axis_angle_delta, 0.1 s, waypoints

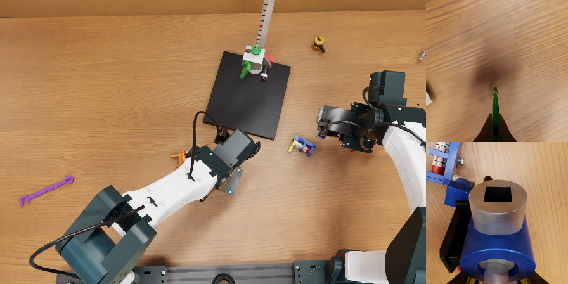R 331 -292 112, 29 0 -96, 92 -26 28, 28. L 244 17 47, 20 -9 -98, -41 -91 0, 4. Camera 34 43 928, 32 -1 -95, -3 -100 0

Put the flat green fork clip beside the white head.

right position: 0.1 0.0 0.1; rotation: 0.85 -0.52 0.04 0.4; gripper: 0.0
left position: 0.4 -0.4 -1.3; rotation: 0.71 -0.70 -0.09 1.0; gripper: 0.0
